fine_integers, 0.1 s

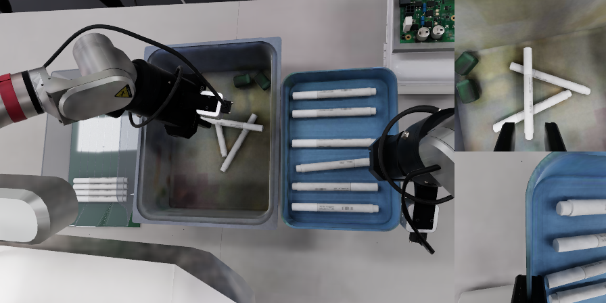R 220 -271 154, -1 23 -97, -4 97 23, 2. L 310 76 93, -6 -39 -92, -99 14 0, 26. Camera 134 -186 856, 13 26 -96, 7 -96 -26
21967,-27139,15429,679,-31128,-3629,245,30971,7585,9349,18415,-21179,3776,2641

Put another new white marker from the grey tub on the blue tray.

21949,-27119,15454,686,-31145,-3640,0,31042,6761,8394,18400,-21134,3863,2682
